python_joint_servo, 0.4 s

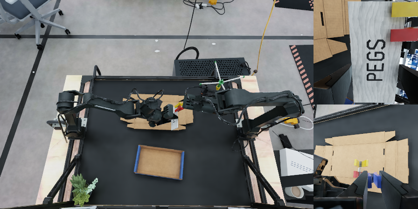R joints 2 79 79 -65 30 89, 74 -147 250, 49 39 -78, 4 -90 -43, 13. L joints 6 106 62 13 5 -87, 37 -58 137, 0 -86 -50, 0 -50 86, 54. Camera -294 19 1025, 42 0 -91, 1 -100 0
right.servo_j([0.041, 1.387, 1.386, -1.133, 0.522, 1.561])
right.gripper.move(0.013)
left.servo_j([0.109, 1.842, 1.087, 0.228, 0.087, -1.511])
left.gripper.move(0.054)

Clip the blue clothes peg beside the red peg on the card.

right.servo_j([0.134, 1.403, 1.376, -1.093, 0.561, 1.681])
right.gripper.move(0.011)
left.gripper.move(0.012)
